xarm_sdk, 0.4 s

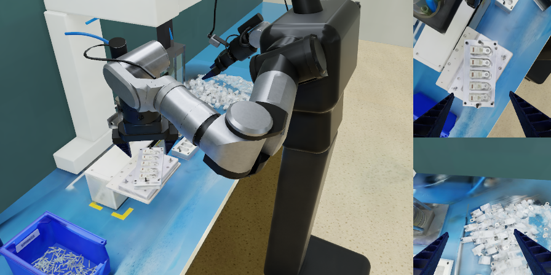R 434 -221 164, 78 12 -61, 17 -98 2, 103. L 267 403 233, 18 -25 -95, -81 -58 0, 91. Camera -213 960 798, 39 -71 -58, -88 -48 0
right.set_servo_cartesian([434.4, -221.3, 163.8, 177.7, -52.4, 11.8])
right.set_gripper_position(850)
left.set_servo_cartesian([267.3, 402.5, 233.2, -179.9, -18.2, -54.4])
left.set_gripper_position(746)

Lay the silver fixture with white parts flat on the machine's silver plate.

left.set_servo_cartesian([265.4, 403.9, 236.3, -179.7, -18.3, -54.0])
left.set_gripper_position(760)
